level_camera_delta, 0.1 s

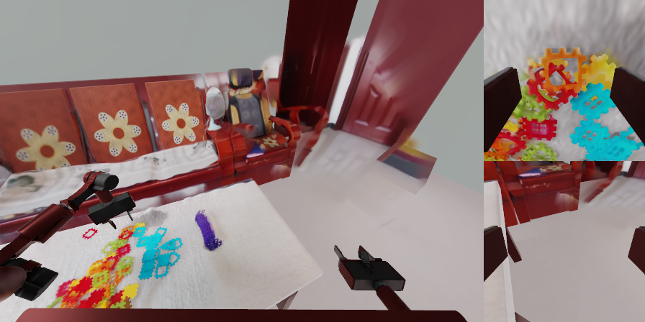R 426 666 325, 1 39 92, 100 0 -1, 92. L -592 722 491, -1 100 0, 76 0 65, 66. Base. Camera 793, 0 58 81, 100 0 0

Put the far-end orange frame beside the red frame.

R500500500 L494507495496499501460 B500500500
